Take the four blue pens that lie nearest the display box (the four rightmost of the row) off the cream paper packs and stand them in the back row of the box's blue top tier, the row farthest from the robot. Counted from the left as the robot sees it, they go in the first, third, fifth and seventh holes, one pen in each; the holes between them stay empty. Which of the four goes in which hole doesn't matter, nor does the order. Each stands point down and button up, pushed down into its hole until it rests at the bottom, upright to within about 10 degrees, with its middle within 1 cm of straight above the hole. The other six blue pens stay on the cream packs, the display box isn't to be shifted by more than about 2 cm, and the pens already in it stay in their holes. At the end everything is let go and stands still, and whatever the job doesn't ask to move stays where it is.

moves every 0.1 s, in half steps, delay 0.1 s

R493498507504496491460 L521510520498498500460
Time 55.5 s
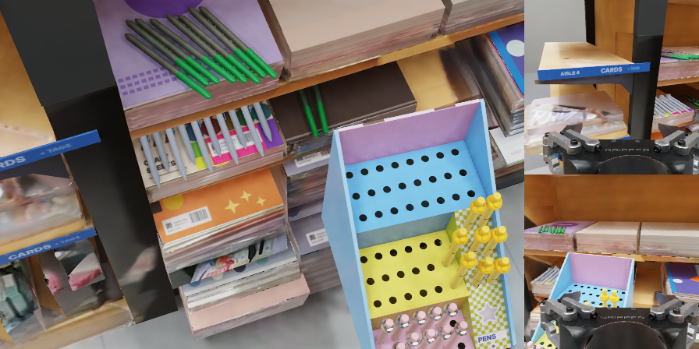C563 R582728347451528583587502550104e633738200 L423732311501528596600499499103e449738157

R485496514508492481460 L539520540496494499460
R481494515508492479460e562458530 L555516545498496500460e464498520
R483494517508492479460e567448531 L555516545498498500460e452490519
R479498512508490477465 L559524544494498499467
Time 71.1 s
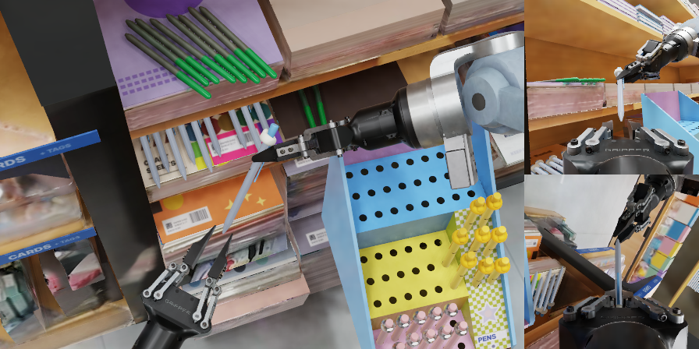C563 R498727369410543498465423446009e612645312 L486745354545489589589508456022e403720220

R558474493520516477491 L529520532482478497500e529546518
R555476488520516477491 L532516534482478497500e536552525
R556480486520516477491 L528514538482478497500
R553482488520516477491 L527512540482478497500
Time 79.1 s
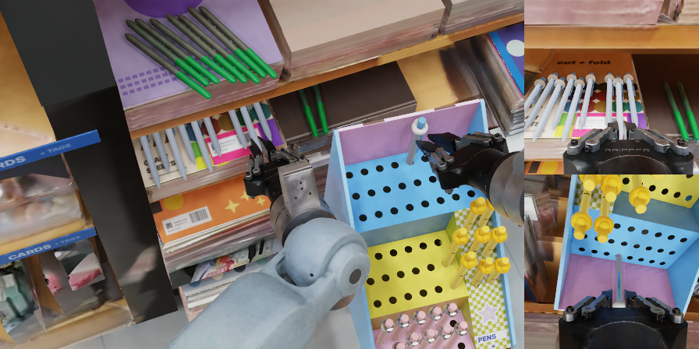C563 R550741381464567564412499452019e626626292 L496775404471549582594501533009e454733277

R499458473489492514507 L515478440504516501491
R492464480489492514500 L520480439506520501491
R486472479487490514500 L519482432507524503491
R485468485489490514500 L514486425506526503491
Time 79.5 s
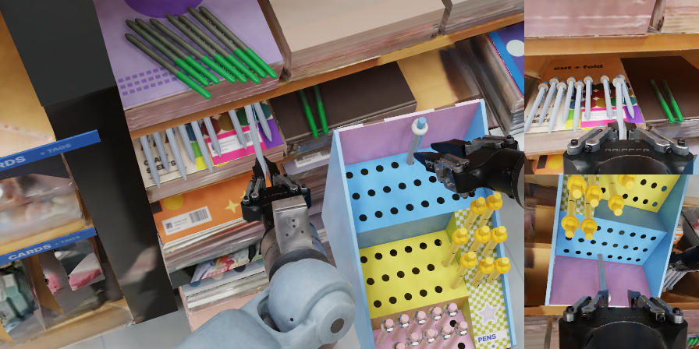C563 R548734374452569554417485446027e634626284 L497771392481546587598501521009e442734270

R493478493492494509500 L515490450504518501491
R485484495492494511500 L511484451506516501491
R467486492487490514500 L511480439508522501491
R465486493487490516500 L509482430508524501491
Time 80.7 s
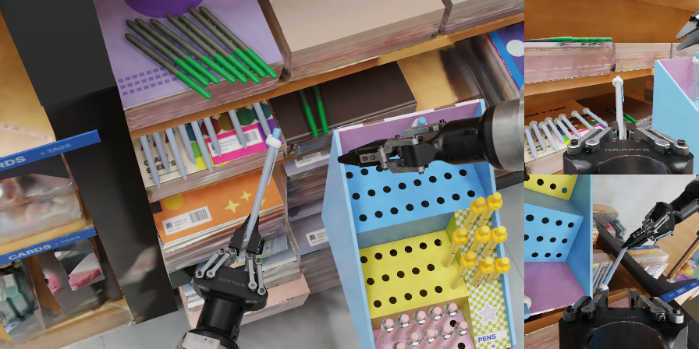C563 R521727368420557517446441440027e629634297 L496752363527513595596503472009e407722236

R447498502485488517500 L475468481521516498491e479482458
R459498502487490514500 L478478486517514497491e488490467
R475496503493494507500 L483486493509506498491
R479498502495496505500 L485492495506504499491
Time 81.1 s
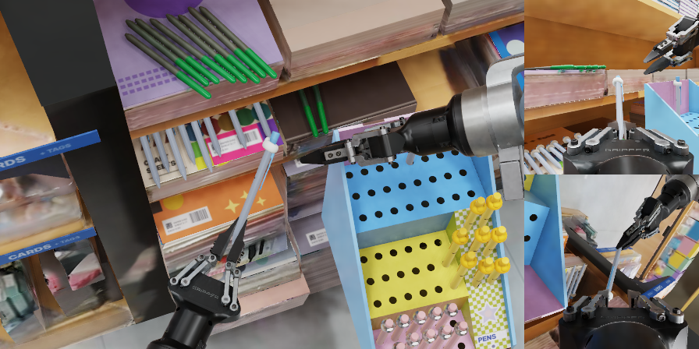C563 R511727368413548504458429443027e622640305 L492746359539499592592505461009e402718228

R474494499495496507500 L491484492511508498491
R474498497493494507500 L487488495510506500491
R480496498495496507500 L488492498506504501491
R484498501497498506500 L491490496506504499491
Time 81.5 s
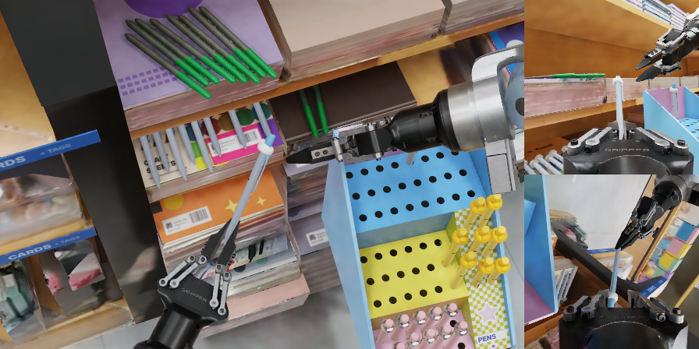C563 R507726367411545499463425445027e618642308 L491743357543493590590507457009e401716226

R482496499495496505500 L491488496506504499491
R480494498495496505500 L491490496506504499491
R484496501497496506500 L491490496506504499491
R490498500 L492496499
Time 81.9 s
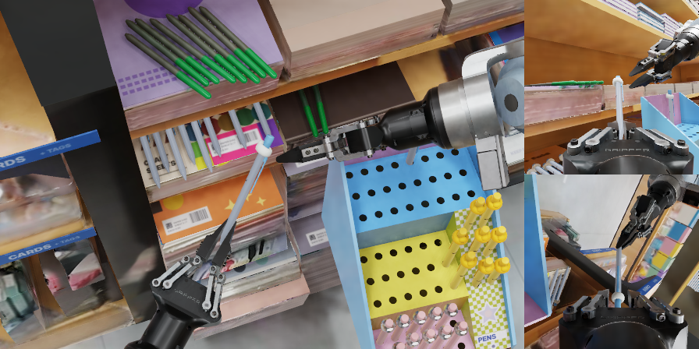C563 R504726367409541496467422446027e616644310 L490741356546488588589507454009e401715225

R494500501 L494498501
R496496499 Le503508493
R496496497 Le503508494
R496496497
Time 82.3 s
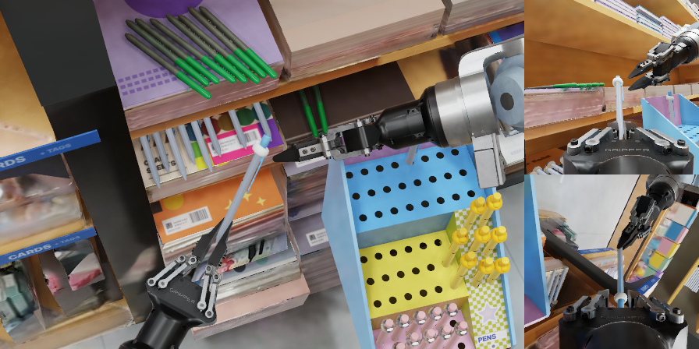C563 R503726367409540495468422446027e615645311 L489740356547488587588508454009e400715224

R496496499
R496496499
R496496499
R496498497
R496498497
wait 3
R475508493498500502500
R453520489
R454522487496498499500
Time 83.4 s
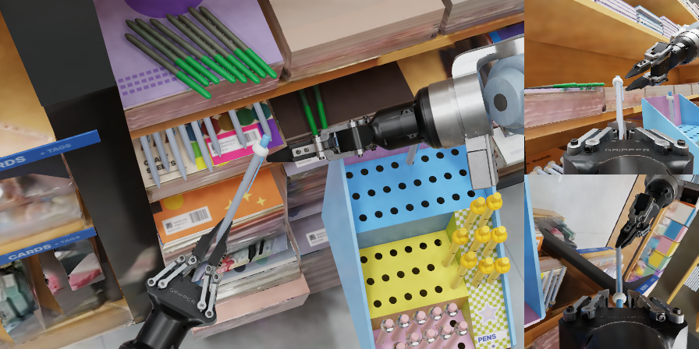C563 R500727367408540495469421447027e614646312 L489740356547487587588508454009e401716224

R465516491
R484508501500500500473
R495502503500500502473
R501500504500500502483
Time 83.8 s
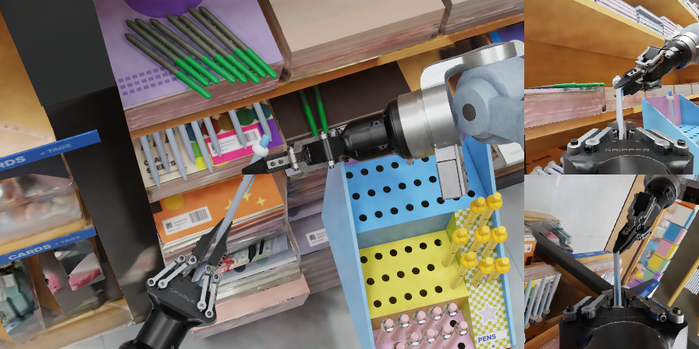C563 R494730365409540493469420448013e610647315 L489740356547487587588508454009e401716224

R501498504502500500491
R502498502502500500491
R500498502500500500491
hold
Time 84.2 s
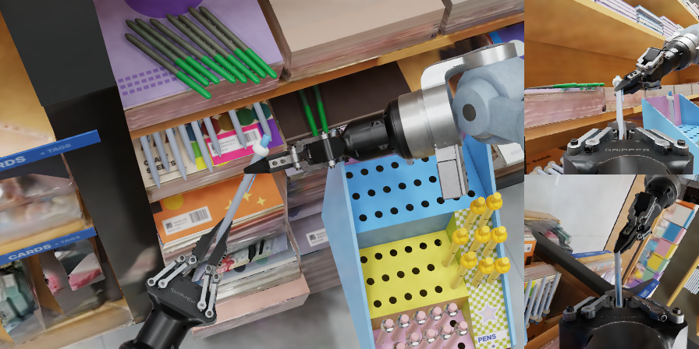C563 R494730365408540493469420448009e609648315 L489740356547487587588508454009e401716224

R502498502
R502498502 L500502500500500500514
L500502500500500500511
L500500500500500500509
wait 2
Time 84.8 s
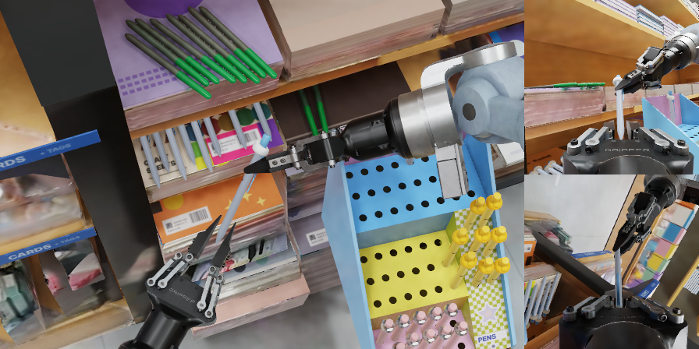C563 R494730365408540493469420448009e610648315 L488740356547488588588508454019e401716224

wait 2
R515482519502502498491 L492518488
R530464534505504497491 L484538475
R549464532515510486491 L489550496490490500500
R561476513520516477491 L500544524482478501500e518534501
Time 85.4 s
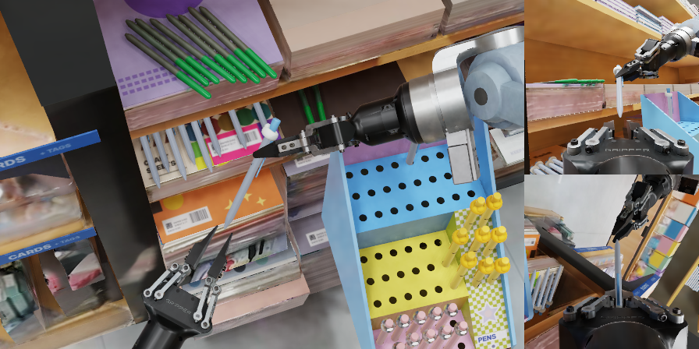C563 R498726370409542497466423447009e612645312 L486745354545488588589508455019e401717223

R558478493520516477491 L515524537480476498500e526546515
R554482486520514477491 L519518538480478496500
R552484485520514477491 L517514542482478497500
R551484487520516477491 L519514542482476497500
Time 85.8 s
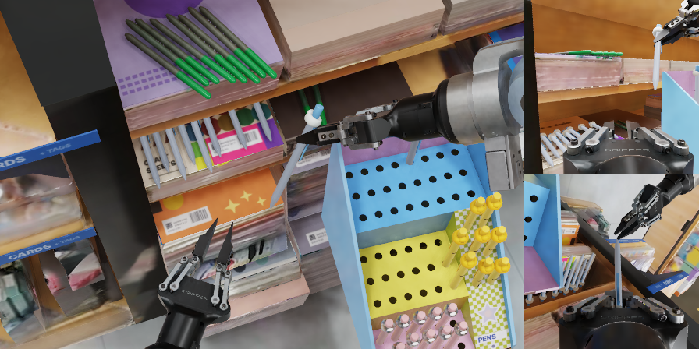C563 R511722371419556516446439441009e621633301 L487753362528503596596502472019e406724227

R549486487520516477491 L518514544482476497500
R547488486520514477491 L520514544482478499500
R547490486520514477491 L514516545482476499500
R547492488520516477491 L512516547482476499500e564546551
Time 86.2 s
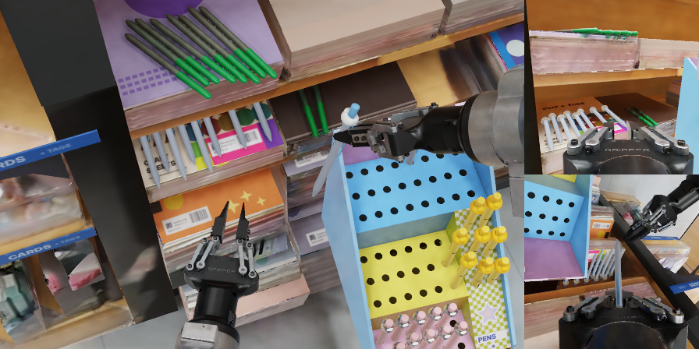C563 R522719371432565535430459441009e626624290 L490757371511517598599498490019e415733237

R545496488520516477491 L512518547482476499500e572546552
R543502490521516475491 L510522547482474497500
R540518495519516475491 L509524549480474498500
R536530501519514477491 L506524554480476498500
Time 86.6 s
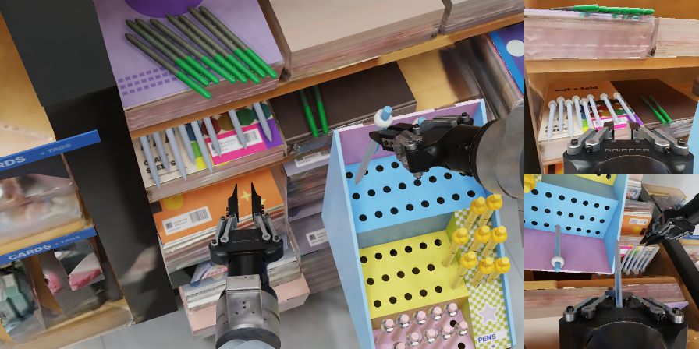C563 R531717371448568552419479445009e627618282 L492761378495528596600497506019e428741247

R532544516516512481491 L501522559484476499500
R522548526511508484491 L496524556484478501500
R516542523506506489491 L496520544488484500500
R508526524503504494491 L491514539492488500500
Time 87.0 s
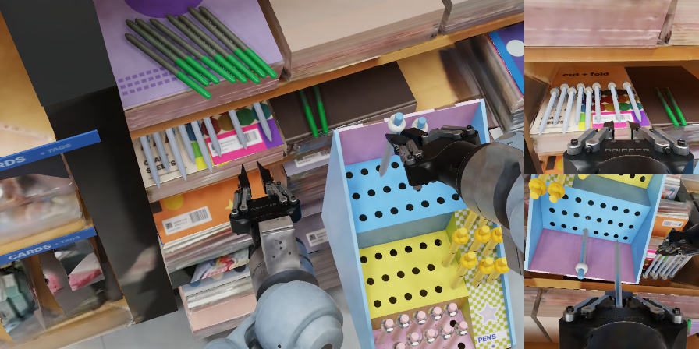C563 R537725375463567565412498452009e619615286 L494767390479542588597498524019e445744261

R502520523 L490518531492490500500
R500514520e499514518 L493512527494492499500
R499510516e501514514 L494510523494494499500
R500508512 L494508519496494501500
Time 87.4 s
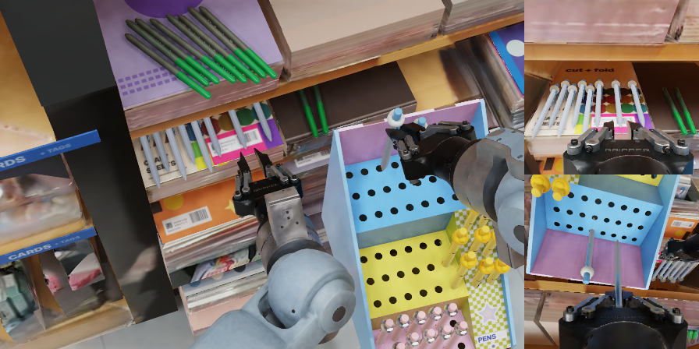C563 R537729379465567566412500453009e617617290 L493770396474546585595499530019e451742266

R500506512 L495506515496494501500
R498508510 L497506514496496499500e506482521
R498508510 L495504515496496499500e502480523
R498508510 L493502517498496502500
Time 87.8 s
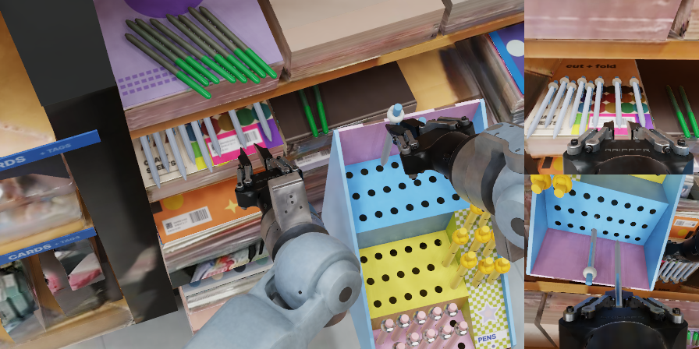C563 R538730381465567566411500454009e617618291 L493771399471549582594500533019e454741270

R499504508 L498504510
R497500504 L500502502
hold
hold
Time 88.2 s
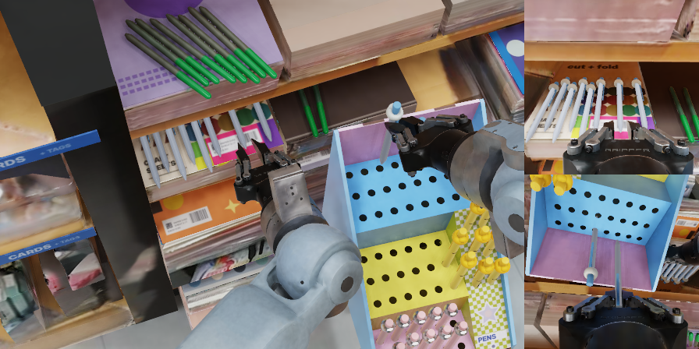C563 R538731382465567566411500453009e616619292 L492772400470550581594501535019e455739272

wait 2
R500506500 L499502506
R500512500 L498506512
R500500500 L500500500
R500500500 L500500500
hold
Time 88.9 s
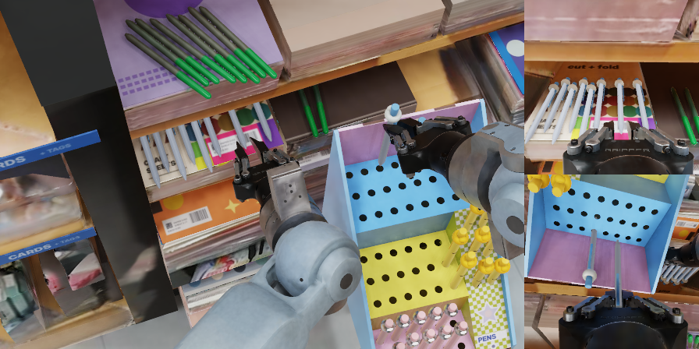C563 R537732382465567565412500453009e616619293 L492772401469550581594500535019e455739272

hold
hold
hold
R502504500 L501504506
R504506501 L498506510
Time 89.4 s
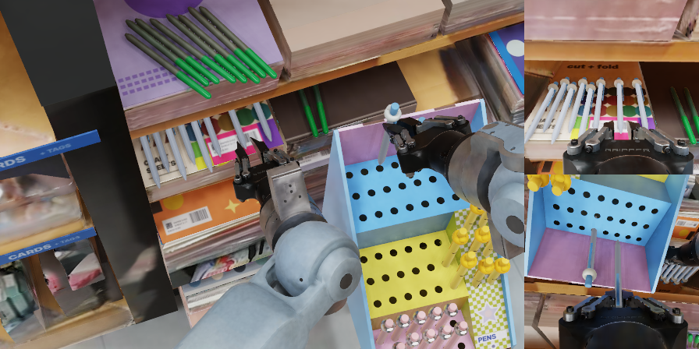C563 R537732383465567566412500453009e616619293 L492772401470550581594500535019e455739272

R504506499 L496504509
R504510501 L496504509
R502516500 L498504512e493482515
R504516499 L496504509e491480517
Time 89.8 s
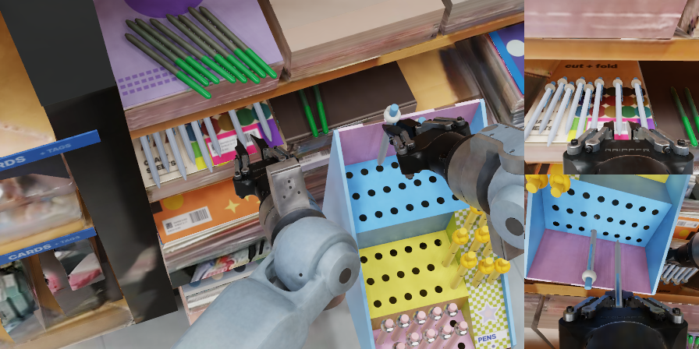C563 R537733383465567566412500453009e615620294 L492774403470550581594500535019e456738273

R504514499 L492502511
R504516501 L494508511
R504516499 L494508509
R504514501 L497506507
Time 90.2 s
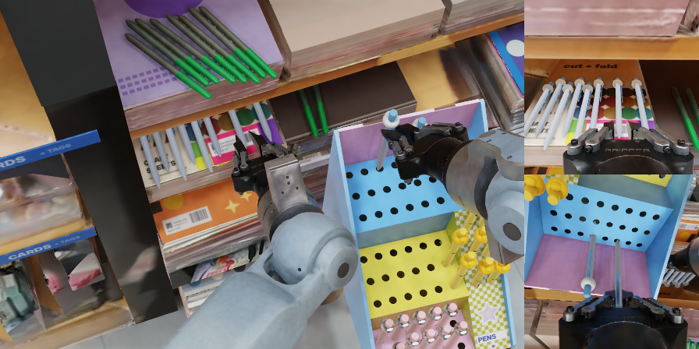C563 R537736382465567566412500453009e615621295 L491775405470550581594500535019e455735275

R502516500 L497506507e494484511
R502514500 L499504508e494482513
R504514501 L492502509
R504514501 L493506507
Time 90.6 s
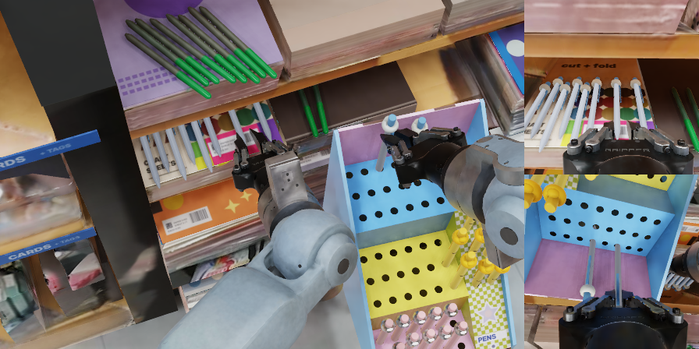C563 R537738383465567566412500453009e614622297 L491775407470550581594500535019e455734277

R502516498 L495508503
R502516498 L497506504
R502516500 L497506506e494488509
R504514501 L497504506e494484511
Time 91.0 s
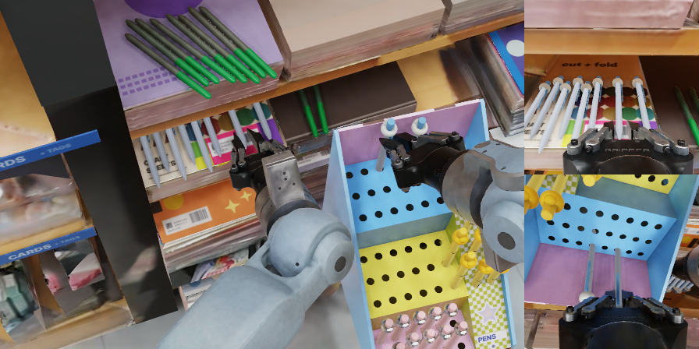C563 R537741382465567566412500453009e614624298 L491777408470550581594500535019e455733277

R504514501 L493502507
R502514500 L493506507
R502514500 L493508505
R504508501 L498502502
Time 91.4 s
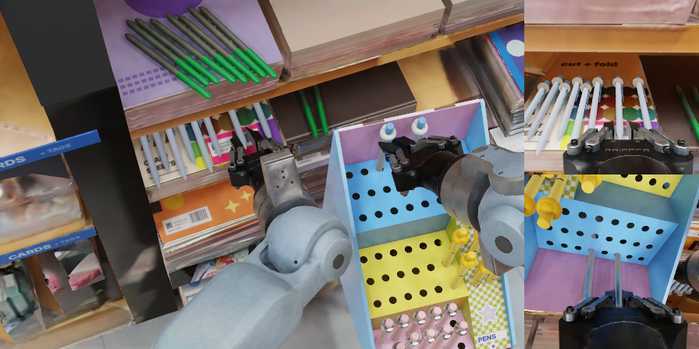C563 R537744383465567566412500453009e613625300 L490778409470550581594500535019e454731279

R504504501
R502502500
hold
R502500500500500500514 L500502500500500500480
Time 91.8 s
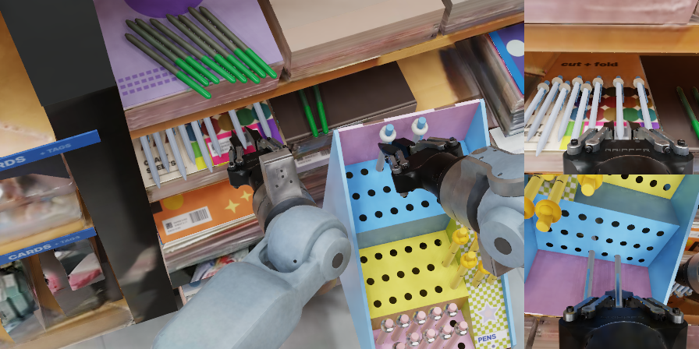C563 R537744383465567566412500453009e613625300 L490778409470550581594500535019e454731279

R502500500500500500508 L500502500500500500480
R502500500500500500506 L500500500500500500489
L500500500500500500491
L500500500500500500491
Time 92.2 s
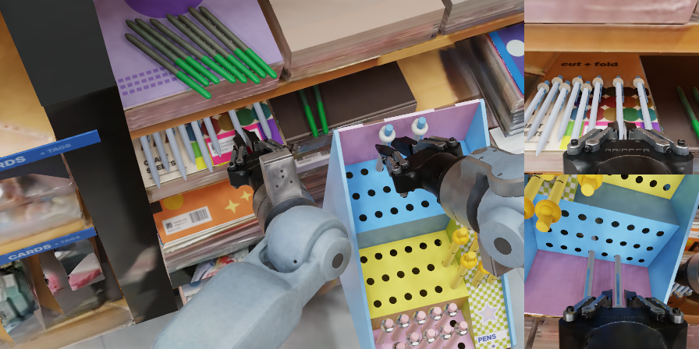C563 R537744383465567566412500453017e613625299 L490778409470550581594500535009e454731279

L500502500500500500491
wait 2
R509488485 L501490494
R516476470 L502480490
R510466459493494507511 L510470467502506500491
R500460457488490512511 L516466446504512501491
R500466476492494511507 L517478452502512500491
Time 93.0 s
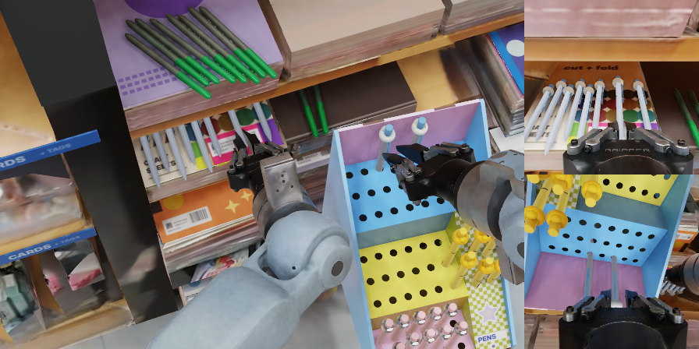C563 R539739377461568562413495451023e619623294 L490774405471549582594501533009e450731277

R493472480492492511500 L520484449504516501491
R492476476488490512500 L518484436506522501491
R493468482487492514500 L518490426506524501491
R488472488489492514500 L522484427506524501491
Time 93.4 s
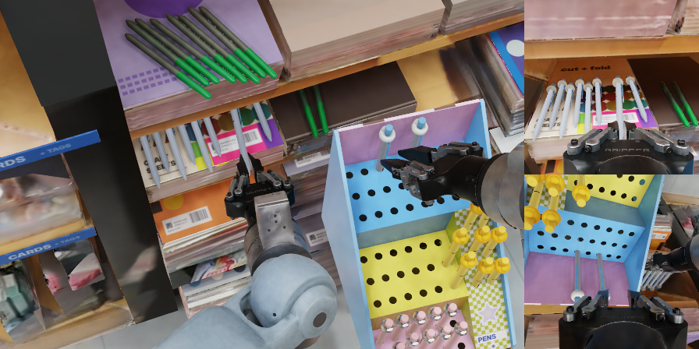C563 R538733371451569553418484446027e627622288 L492771393481546587598501521009e438733269

R481478492489492514500 L524484427506524501491
R479484492488490512500 L519484428507524503491
R472486497487490514500 L517480428510524502491
R465492500487490516500 L514476427512526500491e440494428
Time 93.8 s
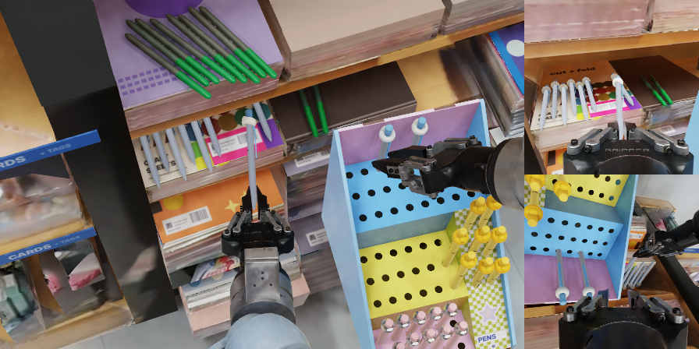C563 R533729369441568543424470442027e630624286 L496768379495541591600502505009e426731258

R471496501489492514500 L511480441510522500491e453496438
R465498502487490516500 L501476449513520498491
R453498499482486519500 L496458455521524498491
R451498503482486519500 L485458461523524496491
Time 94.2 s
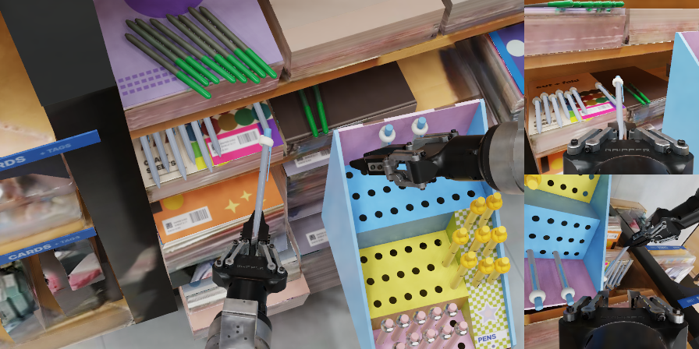C563 R526728368429564531434456440027e629628291 L497762368511531594599503488009e415728246

R452496505482488519500 L484456468525524495491
R451496503482486519500 L480454474527522495491
R451498503482486521500 L478458476525522497491
R454498506484488519500 L480464478523520498491
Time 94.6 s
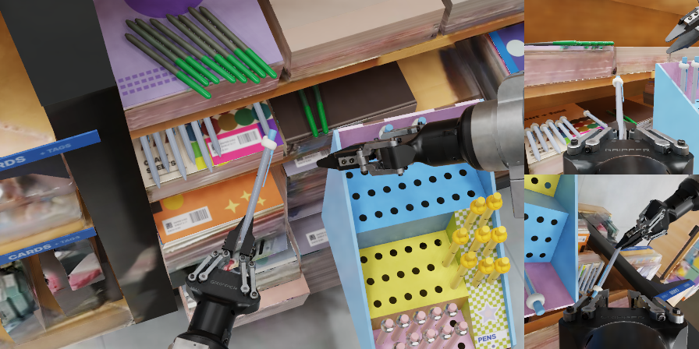C563 R516727367418555514448439440027e625634299 L494751362529511595596503471009e405721234

R462500505487490514500 L476470485521514498491e485488461
R469498504490492512500 L482478487515512497491e491496470
R481500503493496507500 L485490493508506500491
R486502501493496505500 L486488497508504501491
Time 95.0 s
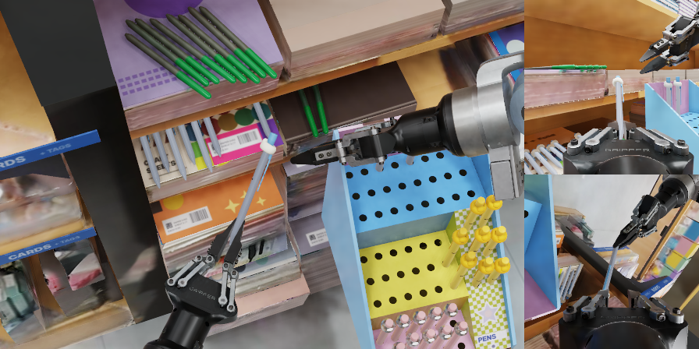C563 R509726367412548504459429443027e620640306 L491745359539498592592505461009e402717227

R480496498495494507500 L493484493509508498491
R482500501495496507500 L489486494508506500491
R486500501495496505500 L489490496508504500491
R484500501495496505500 L491488496508506500491
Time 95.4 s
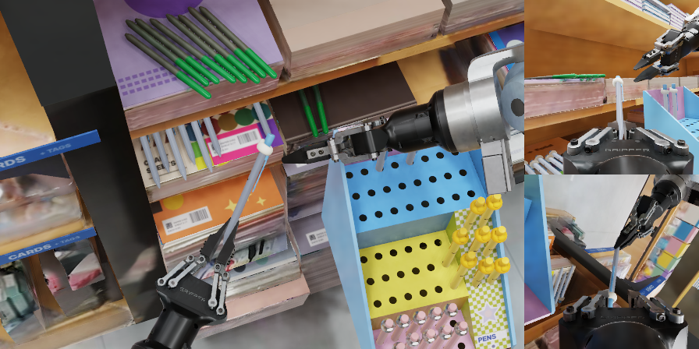C563 R506726367410544499464425445027e617642309 L490742357544492590590507457009e401716226

R484498501495496505500 L491490496506506499491
R486500499495496505500 L488488498506504499491
R490500500 L492492499
R494502499 L494498501
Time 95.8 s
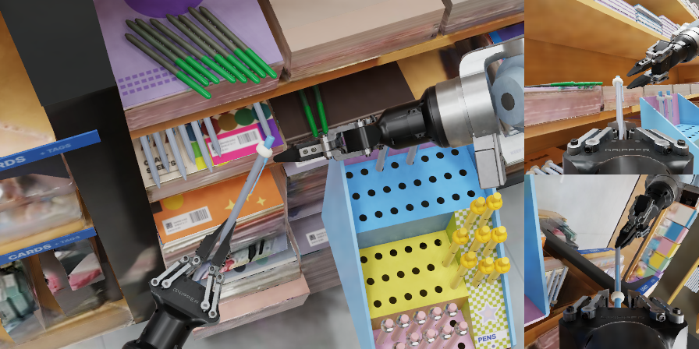C563 R504726367409540495468422446027e615645311 L489741356547488587588508453009e401715225

R496498499
hold
hold
R496500497
R496500497
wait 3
R474510495
R453520491498500502500
R454522487
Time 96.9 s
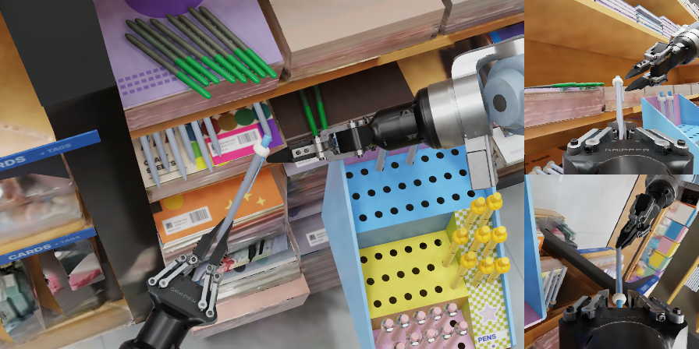C563 R500727367408540495469421447027e613646312 L489740356547487587588508454009e400715225

R467518494
R484508499498500500473
R494502501498500500473
R501498504500500500483
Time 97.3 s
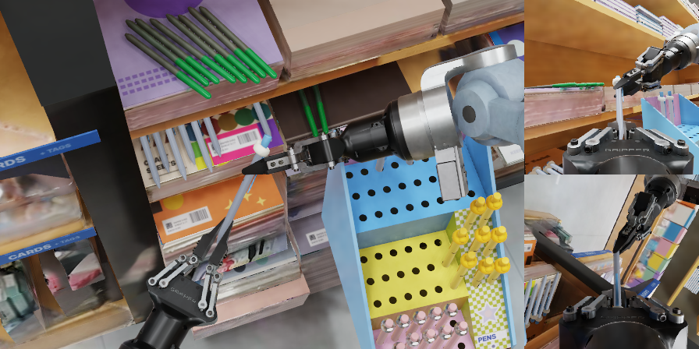C563 R494730365408540494469420448013e609647315 L489740356547487587588508454009e400715225

R501498504500500500491
R502498502500500500491
R502498502502500500491
hold
hold
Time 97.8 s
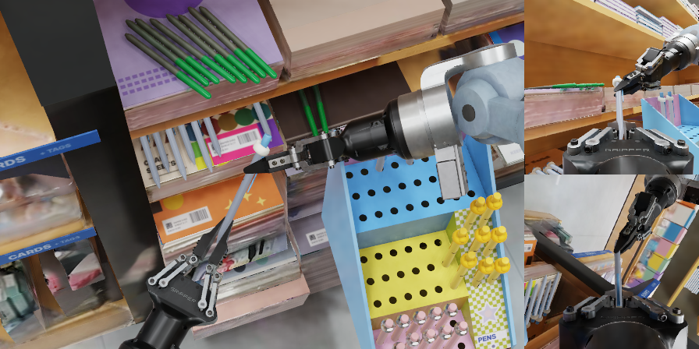C563 R494730365408540494469420448009e609647315 L489740356547487587588508454009e400715225

L500500500500500500514
L500500500500500500511
L500500500500500500508
hold
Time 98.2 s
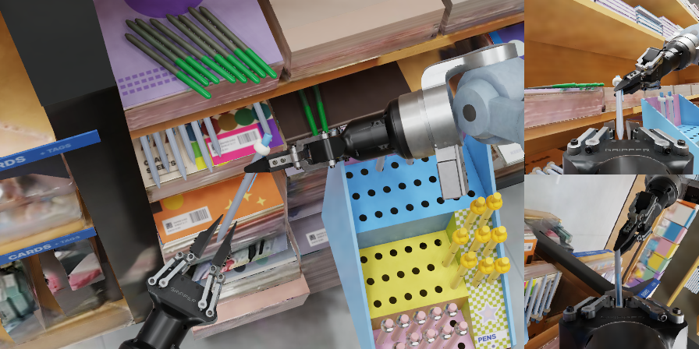C563 R494730366408540494469421447009e609647315 L489740356547487587588508454018e400715225

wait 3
R517482517503502496491 L492518488
R534466535505504495491 L486534477
R529472532505504497491 L489532484
R539484511510510488491 L502526511490490500500e511524494
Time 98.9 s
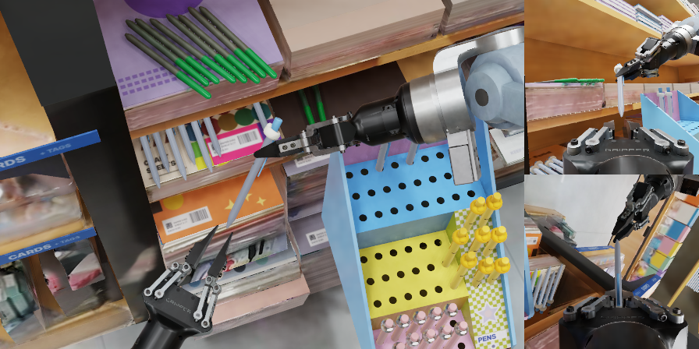C563 R497726369409541496467422446009e611645313 L487743354547487587588508454018e400715224

R555488498519516477491 L513526531484482499500e519538506
R560474493523518476491 L530518536484482497500
R557478486521518475491 L531516542482480499500
R556482484521518475491 L530512546482480499500
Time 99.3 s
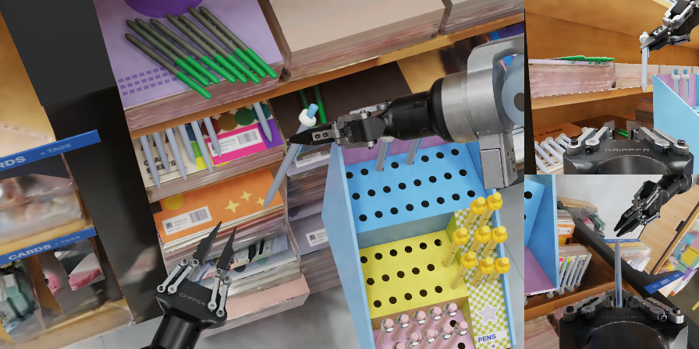C563 R509722372417554514449437441009e619634303 L488752360535499594594504465018e405722226

R554484486521516475491 L532508547484480497500
R552486483521516475491 L530510548482480497500
R553488488521518475491 L532514549482480499500
R552492485521518475491 L525512551484480499500e561548554
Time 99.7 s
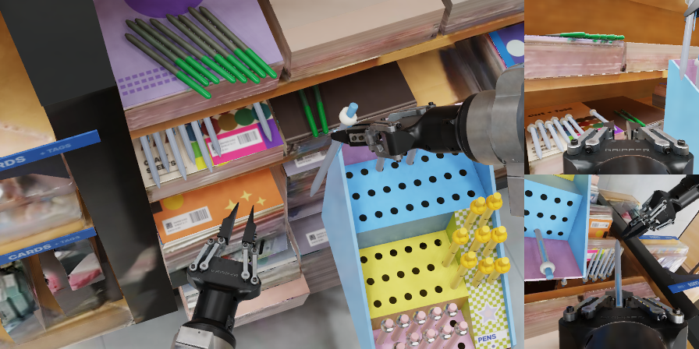C563 R521719371432564535431459441009e626624290 L494756370520513597598500480018e413730236

R551494487521516475491 L527516552482480499500e569548554
R558504493519514477491 L520516546482480499500
R567512502516512481491 L519512540486482499500
R564516504511510484491e516498479 L513508537490484500500
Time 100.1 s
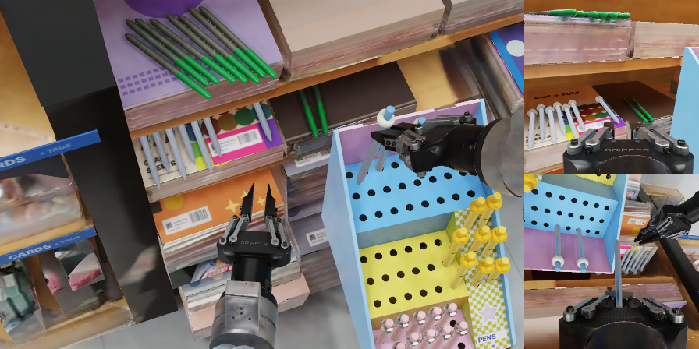C563 R533717371448568552419481445009e628617281 L498761379505526596600498495018e425738247

R563516510508510487491e521506484 L514510535490488498500
R565518514508508491491 L509512536488488498500
R568522517508508491491 L507512538488486500500
R549518511505506493491 L507506528494490501500
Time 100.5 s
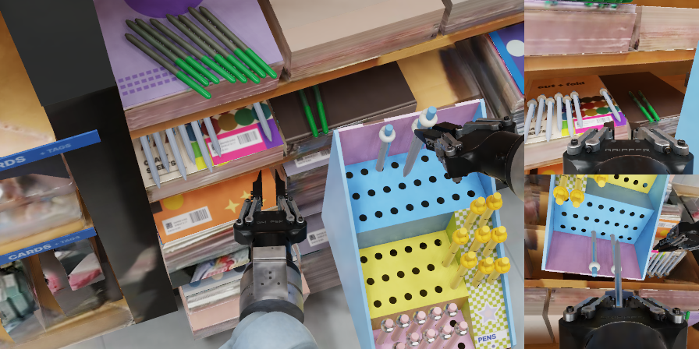C563 R546720374458567561414492449009e631618278 L501764386496535594600498505018e435741255

R541522520503504494491 L504510535492488499500
R545526531505506493491 L500518543488486500500
R549530532503506493491 L504512545490488500500
R531522518501504496491 L498510530492490500500
